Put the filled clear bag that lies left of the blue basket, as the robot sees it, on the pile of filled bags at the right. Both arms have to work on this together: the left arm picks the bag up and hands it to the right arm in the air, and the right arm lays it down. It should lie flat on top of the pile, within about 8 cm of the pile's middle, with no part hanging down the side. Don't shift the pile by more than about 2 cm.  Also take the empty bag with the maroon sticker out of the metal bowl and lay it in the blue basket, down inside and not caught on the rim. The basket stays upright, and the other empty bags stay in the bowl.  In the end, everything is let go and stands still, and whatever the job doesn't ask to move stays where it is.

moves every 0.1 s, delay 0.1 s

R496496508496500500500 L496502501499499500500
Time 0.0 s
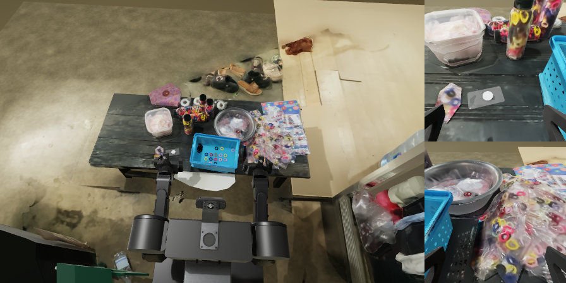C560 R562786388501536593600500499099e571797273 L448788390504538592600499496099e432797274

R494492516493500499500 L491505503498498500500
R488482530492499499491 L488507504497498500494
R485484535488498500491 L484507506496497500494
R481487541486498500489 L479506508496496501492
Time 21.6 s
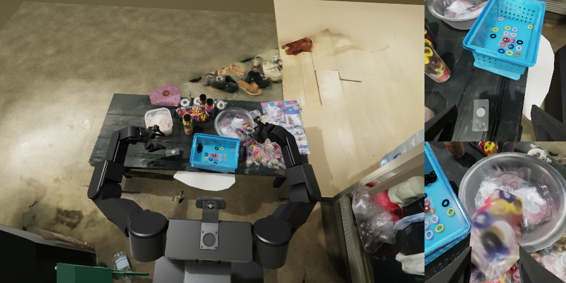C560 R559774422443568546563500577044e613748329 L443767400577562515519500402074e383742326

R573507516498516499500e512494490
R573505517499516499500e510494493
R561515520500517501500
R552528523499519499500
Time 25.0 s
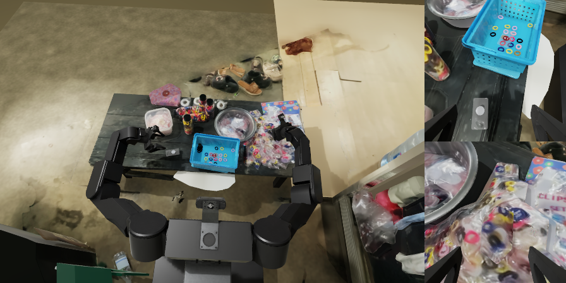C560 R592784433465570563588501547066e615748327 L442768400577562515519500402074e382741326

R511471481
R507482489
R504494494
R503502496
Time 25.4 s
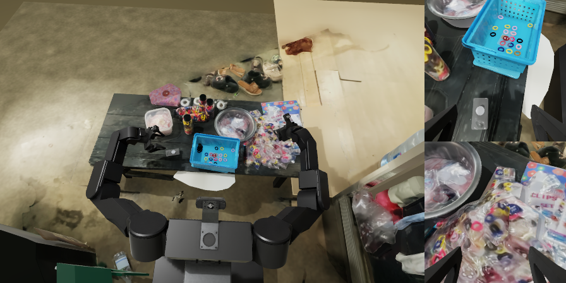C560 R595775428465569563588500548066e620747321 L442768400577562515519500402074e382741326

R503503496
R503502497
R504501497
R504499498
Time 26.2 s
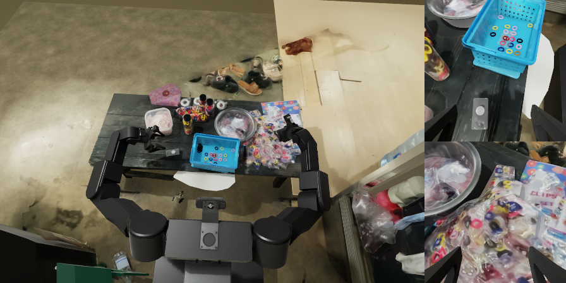C560 R596775427466569563588500548066e621747320 L442768400577562515519500402074e382741326

hold
hold
hold
hold
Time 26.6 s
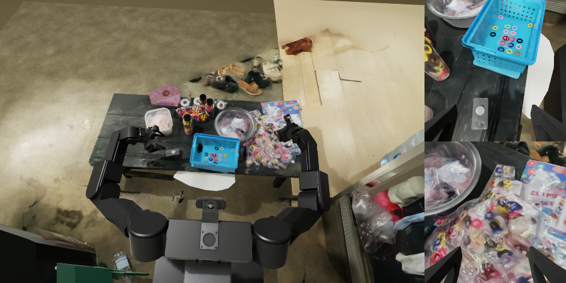C560 R596776427465569563588500548066e621747320 L442768400577562515519500402074e382741326

hold
hold
hold
hold
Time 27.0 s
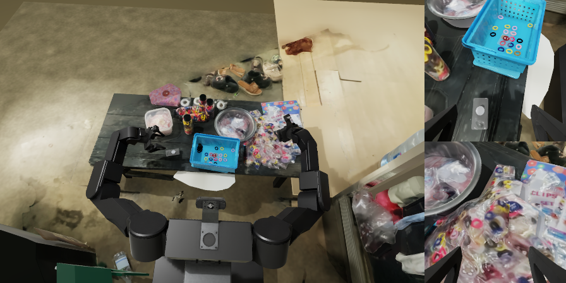C560 R596776427465569563588500548066e621747320 L442768400577562515519500402074e382741326

hold
hold
hold
hold
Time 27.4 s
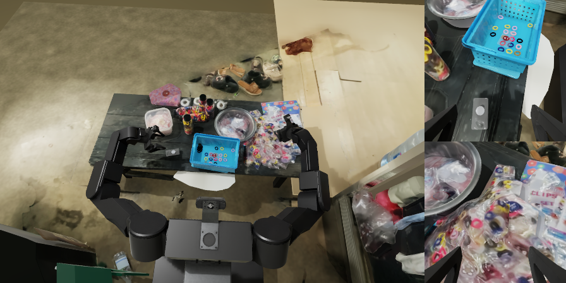C560 R596776427465569563588500548066e621747320 L442768400577562515519500402074e382741326

done
